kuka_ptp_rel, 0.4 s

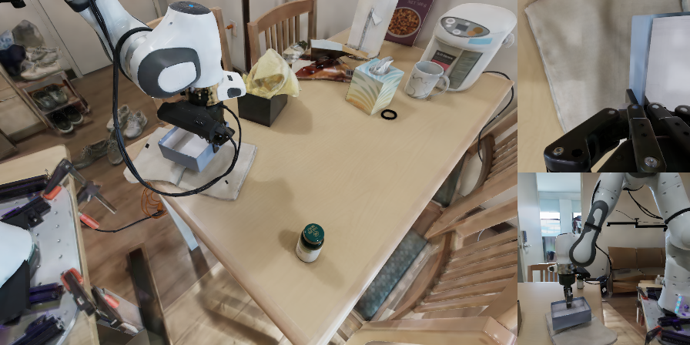R joints -2 25 8 -134 -7 158 -20, 504 65 72, -1 1 -100, -54 84 2, 3. Camera 358 -421 581, 32 54 -78, 86 -51 0

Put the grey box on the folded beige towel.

PTP_REL {A1 0.49, A2 2.31, A3 0.12, A4 0.15, A5 -1.22, A6 2.11, A7 -1.90}
GRIP(0.0)
